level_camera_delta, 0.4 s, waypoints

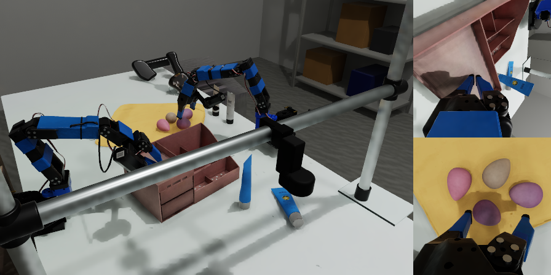R -78 480 978, -33 94 11, 51 8 85, 62. L -110 439 644, 66 72 19, 70 -69 20, 6. Camera 554, 0 51 86, 100 0 0

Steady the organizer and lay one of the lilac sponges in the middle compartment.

R494534502499500498495 L498508500500500500499
